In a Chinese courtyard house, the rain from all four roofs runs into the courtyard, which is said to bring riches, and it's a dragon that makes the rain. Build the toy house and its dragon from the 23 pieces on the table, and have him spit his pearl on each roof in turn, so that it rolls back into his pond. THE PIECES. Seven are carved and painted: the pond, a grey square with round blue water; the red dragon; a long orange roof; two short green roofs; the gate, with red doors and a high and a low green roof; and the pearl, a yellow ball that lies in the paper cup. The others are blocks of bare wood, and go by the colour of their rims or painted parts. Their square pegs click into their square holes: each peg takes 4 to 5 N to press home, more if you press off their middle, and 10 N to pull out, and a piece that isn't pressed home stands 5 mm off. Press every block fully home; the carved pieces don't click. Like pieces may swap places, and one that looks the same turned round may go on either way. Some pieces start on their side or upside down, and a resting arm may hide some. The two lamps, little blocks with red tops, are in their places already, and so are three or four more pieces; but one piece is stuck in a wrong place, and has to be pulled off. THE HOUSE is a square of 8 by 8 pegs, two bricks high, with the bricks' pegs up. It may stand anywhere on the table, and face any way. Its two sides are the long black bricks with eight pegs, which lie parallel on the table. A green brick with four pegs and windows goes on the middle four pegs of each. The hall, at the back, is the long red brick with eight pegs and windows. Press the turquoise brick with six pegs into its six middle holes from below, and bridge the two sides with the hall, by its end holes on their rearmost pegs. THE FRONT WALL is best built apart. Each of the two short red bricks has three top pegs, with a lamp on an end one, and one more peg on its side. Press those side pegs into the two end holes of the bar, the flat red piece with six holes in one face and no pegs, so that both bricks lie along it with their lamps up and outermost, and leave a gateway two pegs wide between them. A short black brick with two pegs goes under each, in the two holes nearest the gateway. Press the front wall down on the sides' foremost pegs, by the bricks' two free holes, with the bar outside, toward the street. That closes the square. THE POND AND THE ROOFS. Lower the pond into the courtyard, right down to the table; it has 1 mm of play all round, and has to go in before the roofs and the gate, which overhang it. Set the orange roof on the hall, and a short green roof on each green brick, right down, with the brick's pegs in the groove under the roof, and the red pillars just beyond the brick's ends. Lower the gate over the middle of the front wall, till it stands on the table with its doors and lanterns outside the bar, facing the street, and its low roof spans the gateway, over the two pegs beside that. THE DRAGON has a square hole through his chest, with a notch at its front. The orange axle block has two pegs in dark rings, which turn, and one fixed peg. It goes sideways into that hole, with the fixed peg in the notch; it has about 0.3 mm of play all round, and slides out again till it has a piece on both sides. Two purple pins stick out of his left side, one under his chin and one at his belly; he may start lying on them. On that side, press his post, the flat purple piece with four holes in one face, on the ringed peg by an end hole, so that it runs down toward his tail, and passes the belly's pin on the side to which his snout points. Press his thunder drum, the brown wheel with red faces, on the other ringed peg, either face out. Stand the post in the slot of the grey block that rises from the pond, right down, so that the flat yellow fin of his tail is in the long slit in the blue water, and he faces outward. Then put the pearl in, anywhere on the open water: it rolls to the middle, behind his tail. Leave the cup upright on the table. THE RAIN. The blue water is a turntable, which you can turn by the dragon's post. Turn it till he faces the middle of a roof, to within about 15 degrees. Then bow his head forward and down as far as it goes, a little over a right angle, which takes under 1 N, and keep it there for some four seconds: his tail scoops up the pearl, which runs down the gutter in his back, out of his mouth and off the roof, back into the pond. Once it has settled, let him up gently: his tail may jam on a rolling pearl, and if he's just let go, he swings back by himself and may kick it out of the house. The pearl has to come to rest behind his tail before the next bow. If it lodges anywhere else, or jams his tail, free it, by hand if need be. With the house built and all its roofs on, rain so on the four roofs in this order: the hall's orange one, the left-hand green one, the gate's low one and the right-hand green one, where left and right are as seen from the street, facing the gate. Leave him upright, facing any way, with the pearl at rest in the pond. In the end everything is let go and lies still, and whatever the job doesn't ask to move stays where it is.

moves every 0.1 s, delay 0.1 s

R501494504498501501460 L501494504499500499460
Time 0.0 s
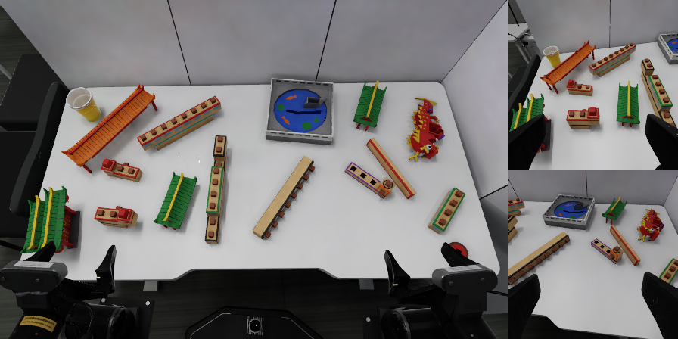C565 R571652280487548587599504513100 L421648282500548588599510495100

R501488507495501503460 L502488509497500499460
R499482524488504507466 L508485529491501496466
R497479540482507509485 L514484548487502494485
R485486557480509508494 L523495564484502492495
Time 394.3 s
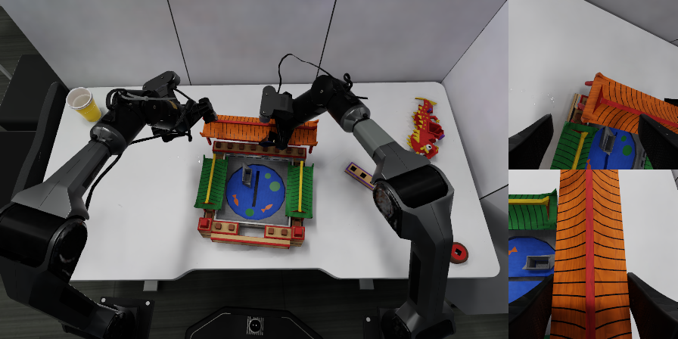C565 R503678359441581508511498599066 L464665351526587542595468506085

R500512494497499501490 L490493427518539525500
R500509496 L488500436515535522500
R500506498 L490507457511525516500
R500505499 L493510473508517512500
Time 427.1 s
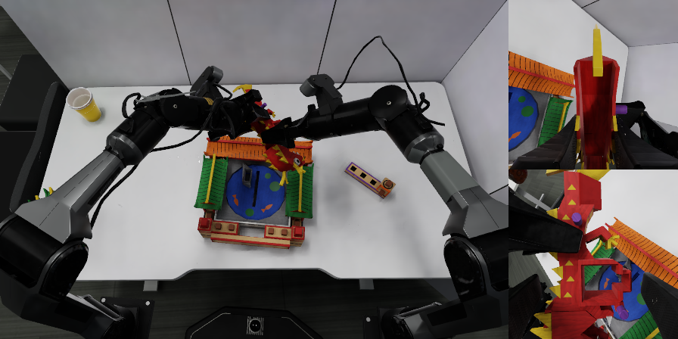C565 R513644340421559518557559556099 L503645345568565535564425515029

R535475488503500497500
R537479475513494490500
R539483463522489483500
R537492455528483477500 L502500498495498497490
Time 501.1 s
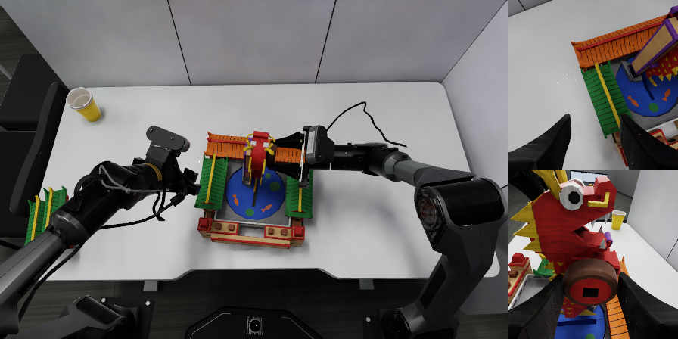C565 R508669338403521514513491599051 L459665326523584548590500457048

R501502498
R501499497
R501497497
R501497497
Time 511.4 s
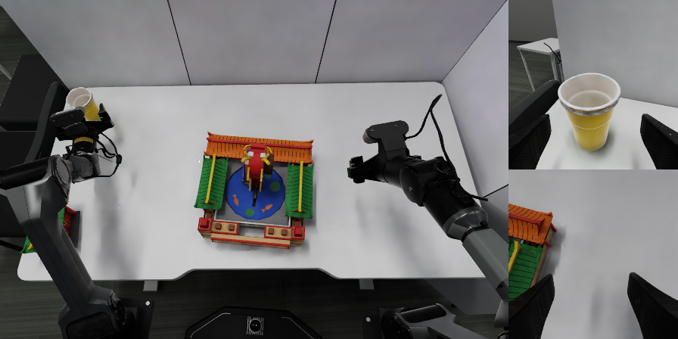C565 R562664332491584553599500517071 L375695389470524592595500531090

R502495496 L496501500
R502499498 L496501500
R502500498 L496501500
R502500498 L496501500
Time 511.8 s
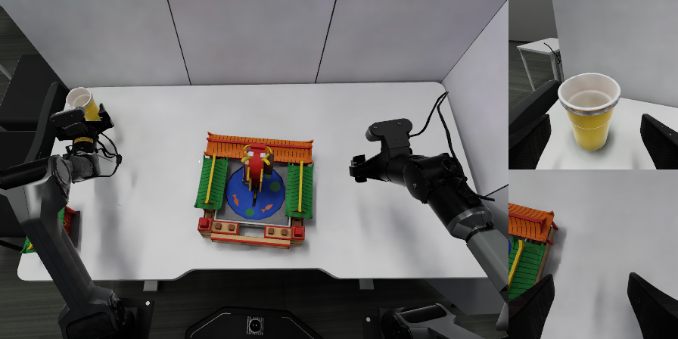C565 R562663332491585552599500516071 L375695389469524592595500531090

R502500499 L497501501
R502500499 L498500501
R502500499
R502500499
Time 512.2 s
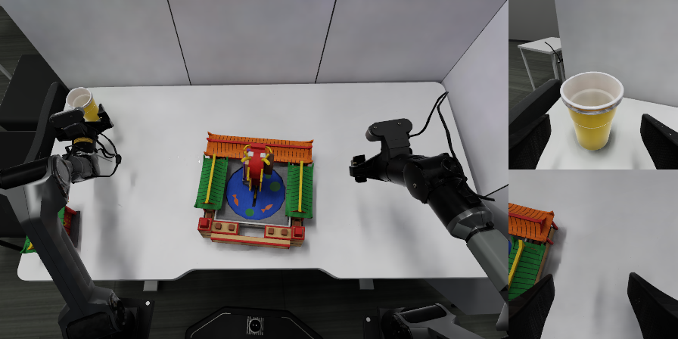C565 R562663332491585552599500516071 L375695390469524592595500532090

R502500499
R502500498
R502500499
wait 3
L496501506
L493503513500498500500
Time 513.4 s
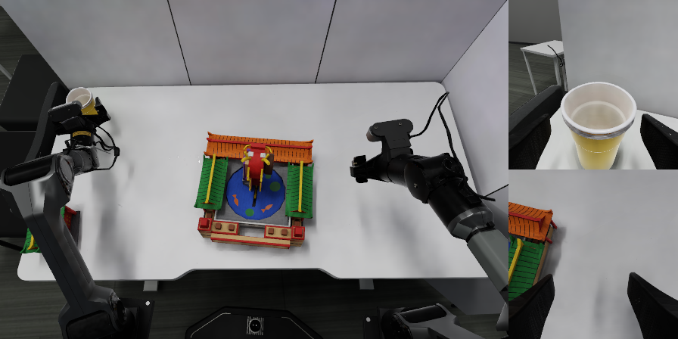C565 R562664331491585552599500516071 L370696397467521592594498534090

L500508511
L502506505
L503505501
L503504500
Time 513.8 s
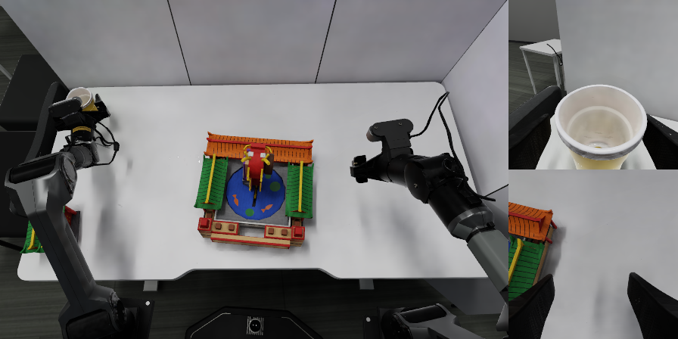C565 R562664331491585552599500516071 L369697399467522592594498534090

L503504500
L503504500
L503504500
L503503500
L502502500
hold
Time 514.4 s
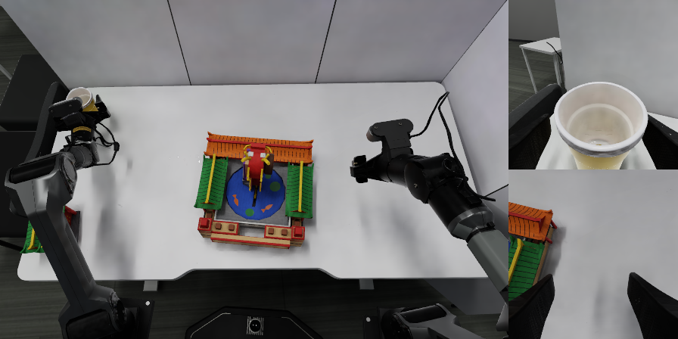C565 R562664331491585552599500516071 L369698399467523591594499534090

hold
hold
L502500501
L502500501500499500500
hold
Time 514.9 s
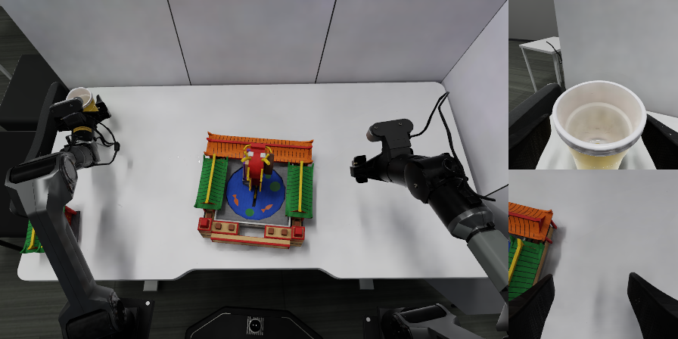C565 R562664331491585552599500516071 L370698399467524591594499534090

hold
hold
hold
hold
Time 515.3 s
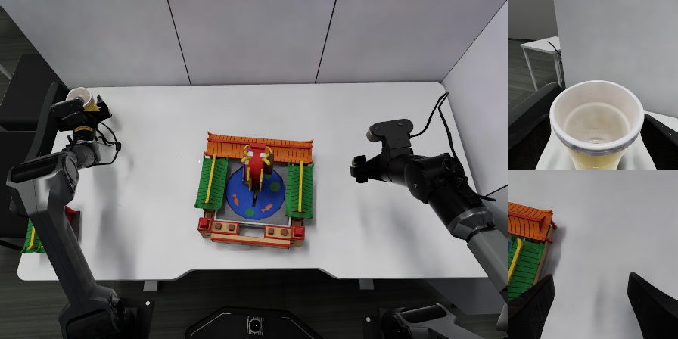C565 R562664331491585552599500516071 L370698399466524591594499535090

L500499501500500500495
L500500500500500500495
L500500500500500500495
L500500500500500500495
L500500500500500500495
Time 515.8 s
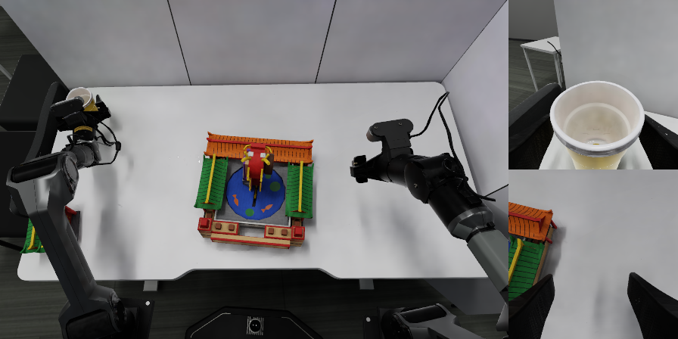C565 R562664331491585552599500516071 L370698399466524591594499535083

L500500500500500500495
L500500500500500500495
L500500500500500500495
L501500500500500500495
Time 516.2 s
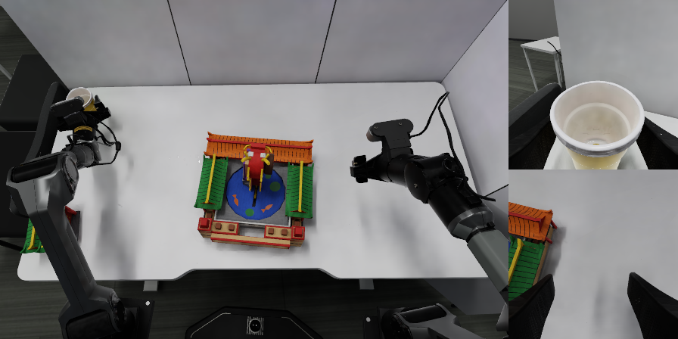C565 R562664331491585552599500516071 L370698399466524591594499535076

L500500500500500500495
L500500500500500500495
L500500500500500500495
L500500500500500500495
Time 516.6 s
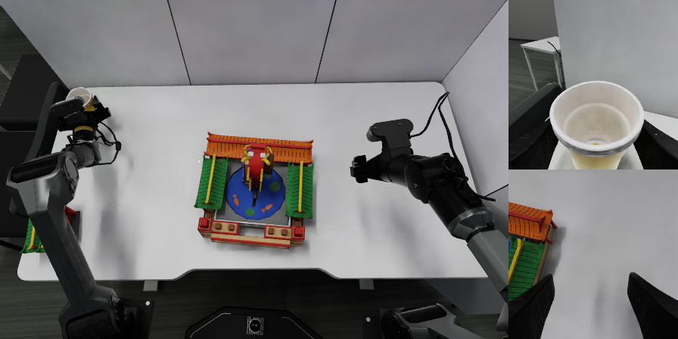C565 R562664331491585552599500516071 L370698399466524591594499535068

L500500500500500500495
L500500500500500500495
L500500500500500500495
L500500500500500500495
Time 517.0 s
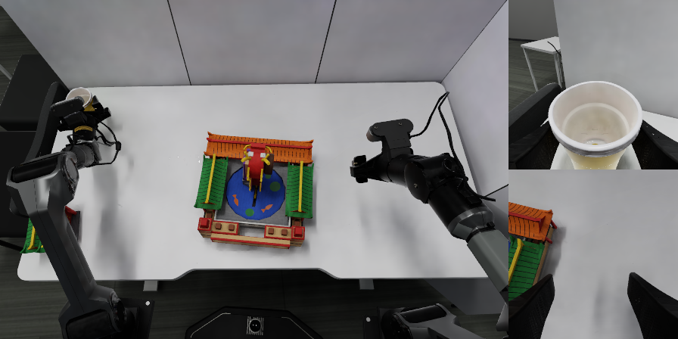C565 R562664331491585552599500516071 L370698399466524591594499535067

L500500500500500500507
hold
hold
hold
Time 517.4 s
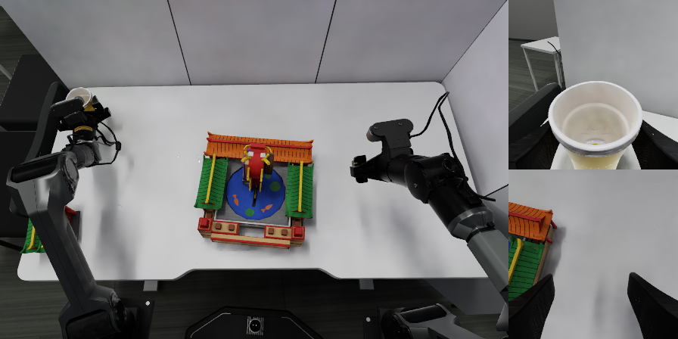C565 R562664331491585552599500516071 L370698399466524591594499535067

L501491500
L503482501
L524473503494505498500
L545464504489509496500
L568470498482513494500
L582478492477516493500
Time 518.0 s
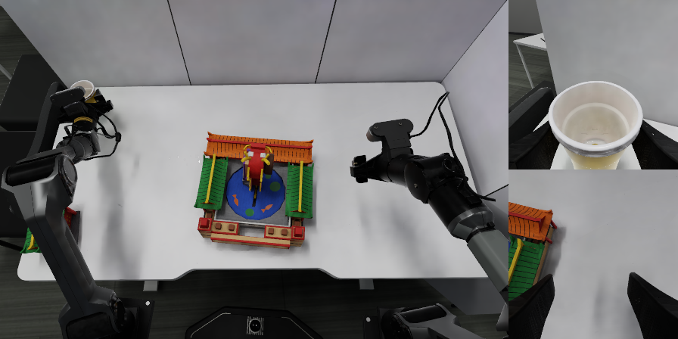C565 R562664331491585552599500516071 L381688401473534590596499529067

L586489478473516494500
L584495468471516495500
L578497455471514498500
L572497446470513500500
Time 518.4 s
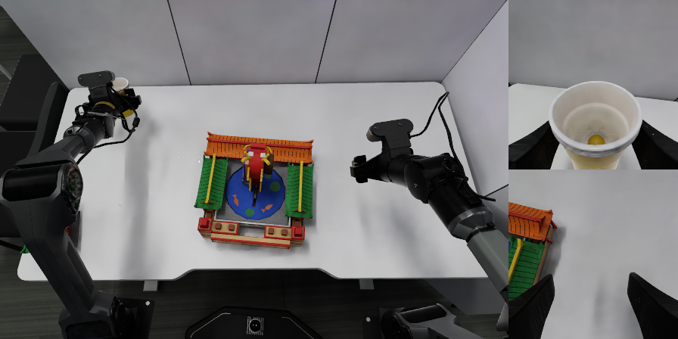C565 R562664331491585552599500516071 L410684393492561579599500511067

L563495437471511503500
L557492431471510504500
L549487426473507505500
L544482423475505506500
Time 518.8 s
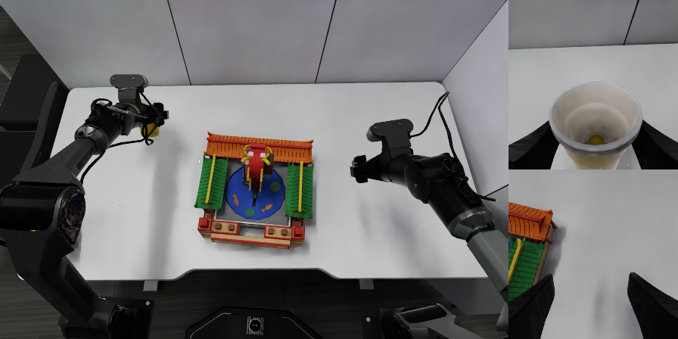C565 R562664331491585552599500516071 L431680372499582557600504496067

L539476423479501506500
L536471424482499506500
L536465428487494504500
L536461431492491502500
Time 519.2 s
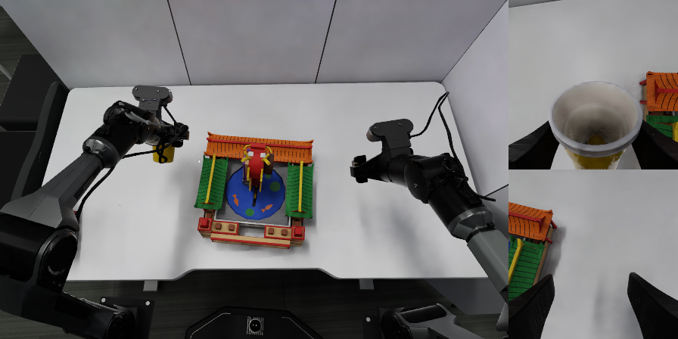C565 R562664331491585552599500516071 L448668345495593537599508494067

L540456440499486496500
L544451448504483491500
L552449459508480482500
L557448466510479476500
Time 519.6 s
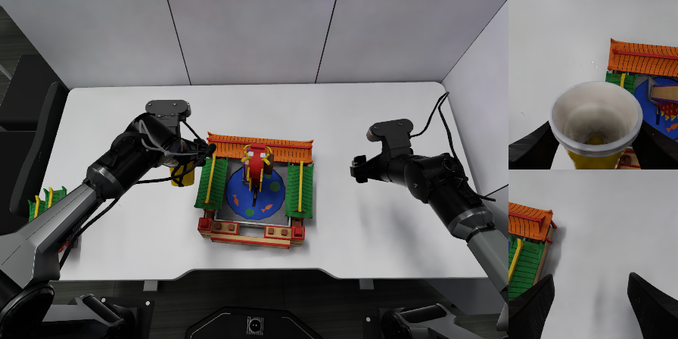C565 R562664331491585552599500516071 L466653327501592540599495510067

L560458467509477471500
L561468465506476469500
L555496466501477473500
L551518470498479477500
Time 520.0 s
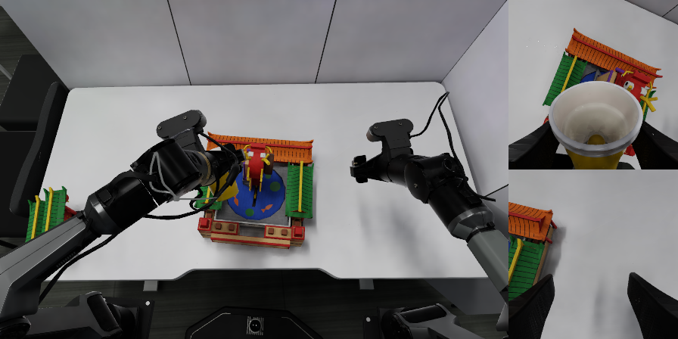C565 R562664331491585552599500516071 L485645316517588545590468529067

L535548477496483487500
L522570482494486496500
L508573487494491502500
L499565491495494505500
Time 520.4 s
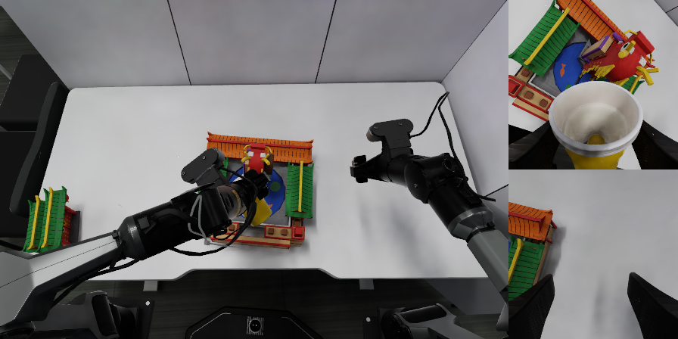C565 R562664331491585552599500516071 L494664307517589542580463547067

L496545495497497504500
L495531497499499503500
L496517500
L498509501
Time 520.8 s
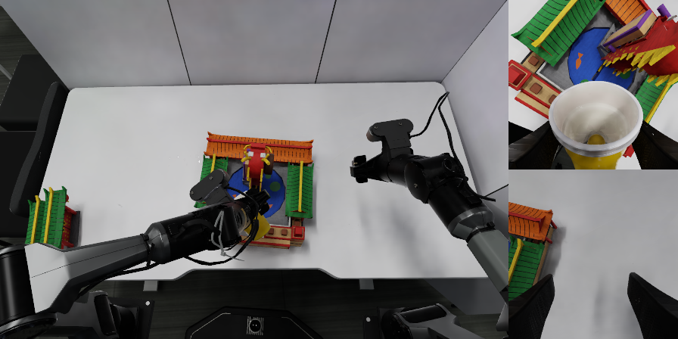C565 R562664331491585552599500516071 L493675305513591539580467550067

L498505502
L498504502
L498504502
L498504501
L498504501
L498504501
L498504502
L498504502
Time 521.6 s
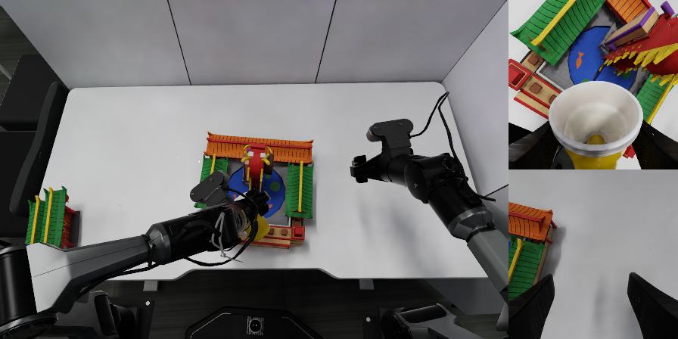C565 R562664331491585552599500516071 L493675305514591539580467550067

L498504501
L498503501
L498503501
L498503501
L498503501
L498503501
L498503501
L498503501
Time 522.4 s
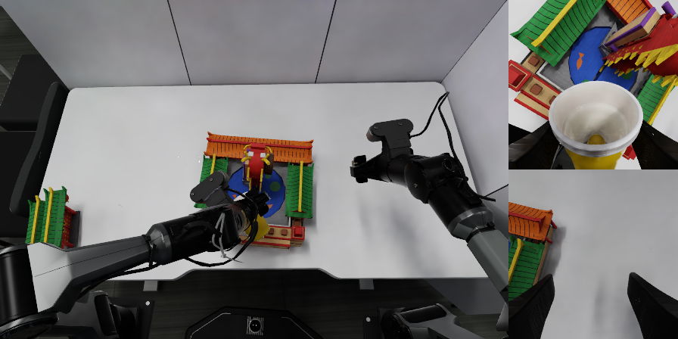C565 R562664331491585552599500516071 L492676305513591539580467549067

L499502501
hold
hold
hold
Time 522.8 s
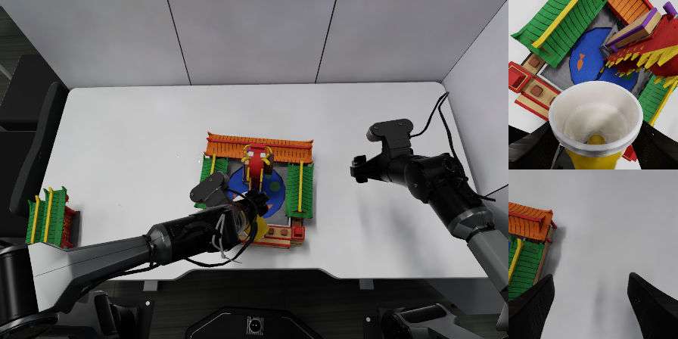C565 R562664331491585552599500516071 L492676306513591540581467549067

L499504500497500498500
L499507500494500495500
L499512500489501491500
L499514500486501488500
L500513500486501486500
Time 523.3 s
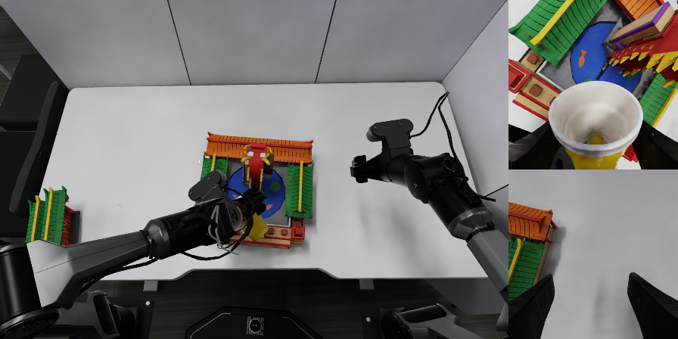C565 R562664331491585552599500516071 L491680306519593531579467552067

L501511500486501485500
L501509501487501486500
L501508501487501486500
L501508502487501487500
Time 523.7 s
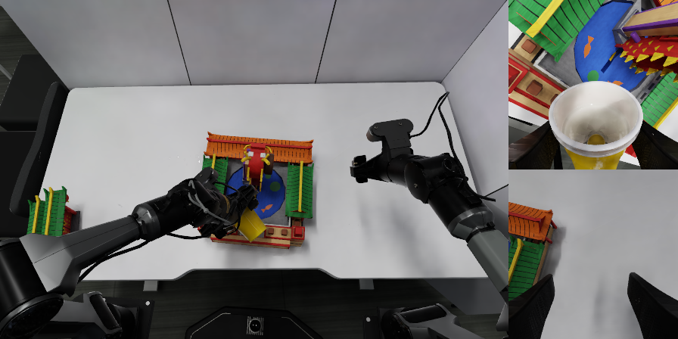C565 R562664331491585552599500516071 L491684306534593515573464558067

L501509502487501487500
L500508502486501485500
L499507501485501485500
L498503500481501481500
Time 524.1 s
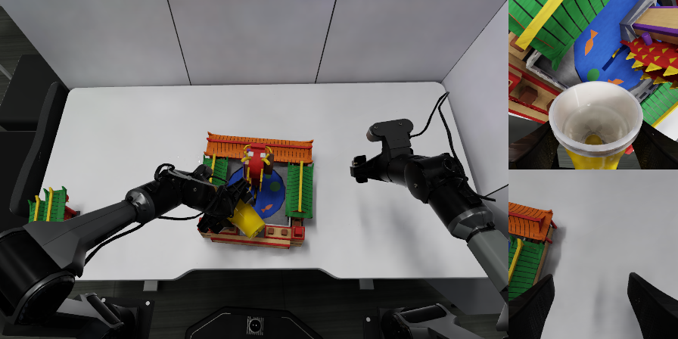C565 R562664331491585552599500516071 L489687309547588502567463565067

L498498500477502479500
L498493501476502476500
L499488504477502475500
L501487504483502479500
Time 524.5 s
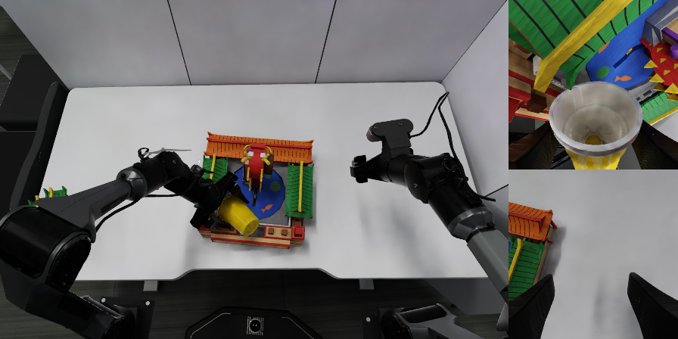C565 R562664331491585552599500516071 L487688309562576482560469573067

L503487504488502483500
L504489502494502489500
L505490501497501493500
L504491501499501495500
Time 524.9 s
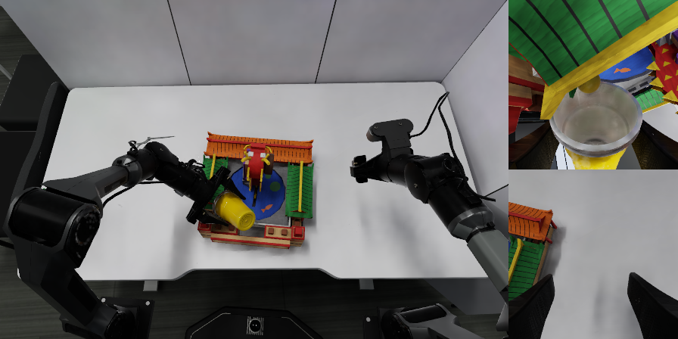C565 R562664331491585552599500516071 L486687310569567474557470576067

L504491502500500496500
L505491502500501496500
L505492501500501496500
L504492501500500496500
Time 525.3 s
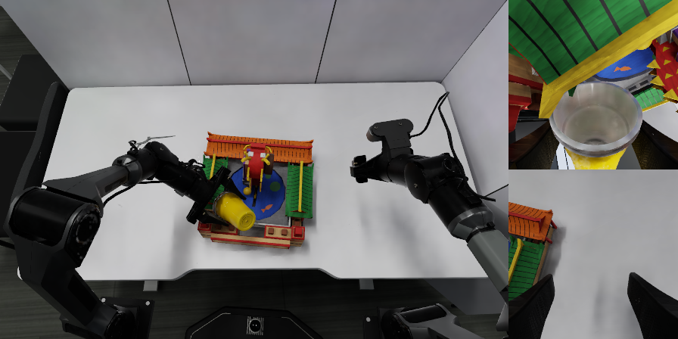C565 R562664331491585552599500516071 L486687310570567474557470576067

L504492501500500496500
L504492501500501496500
L504492500500501496500
L504492500500501496500
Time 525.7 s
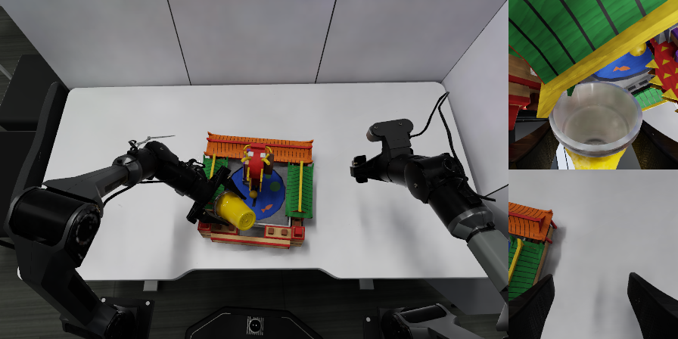C565 R562664331491585552599500516071 L487687310570567474557470576067

L504492500500501496500
L504492501500500496500
L504492501500500496500
L503494501500500497500
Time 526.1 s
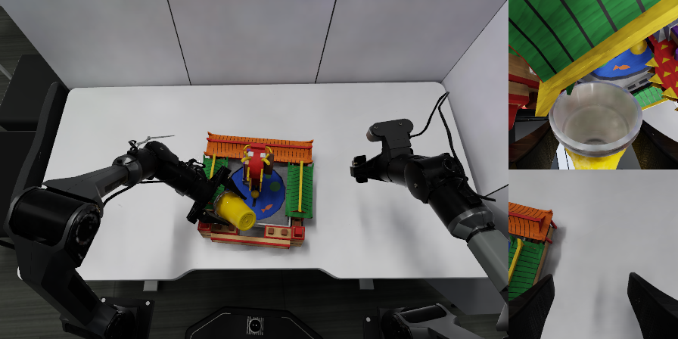C565 R562664331491585552599500516071 L487687310570566474557469576067

L503494501
L503494501
L503494501
L502495501
L502495501
L502495501
L502496501
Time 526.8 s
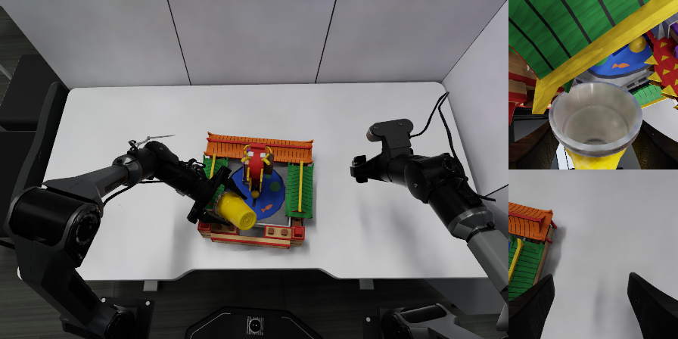C565 R562664331491585552599500516071 L487686310571565473557469576067

L502496501
L502496501
L502496501
L502496501
L501496501
L501497501
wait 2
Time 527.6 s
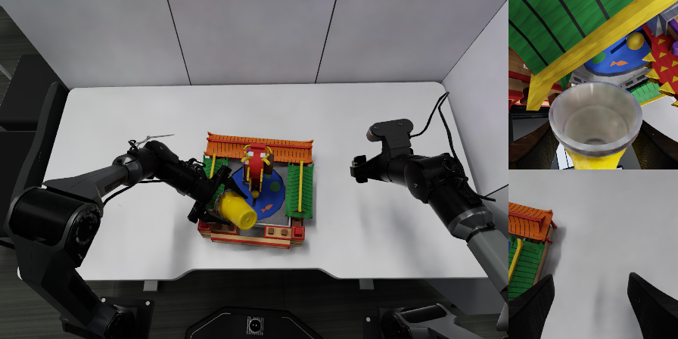C565 R562664331491585552599500516071 L488686310572565473557469576067

hold
L501499500504500503500
L502500499508499507500
L504504497517498516500
L505509493524498524500
L504508492526498527500
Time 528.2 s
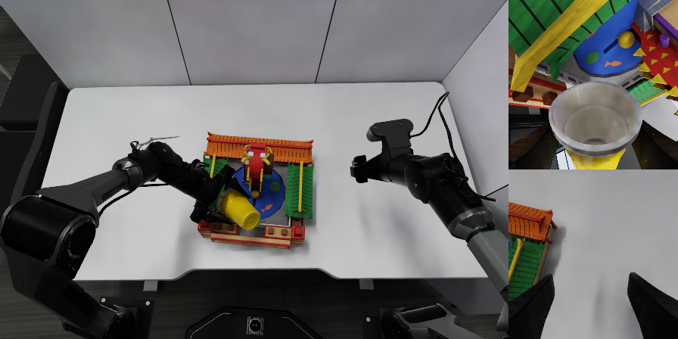C565 R562664331491585552599500516071 L490685309563576484561464571067

L502503495526497526500
L500496498524497522500
L500492500523497520500
L499490502520497516500
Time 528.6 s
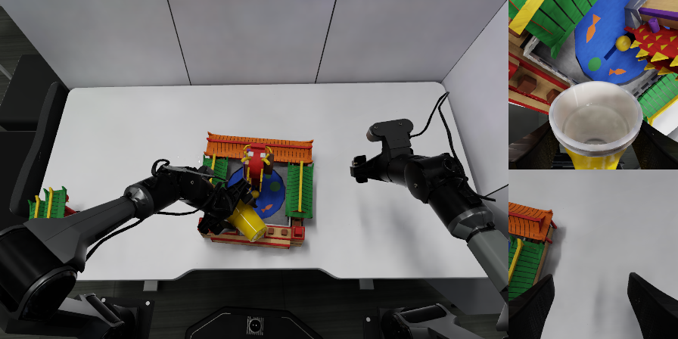C565 R562664331491585552599500516071 L491685305541591505571465561067

L500489504518497514500
L505475508515498507500
L510462511512499501500
L509440512510501498500
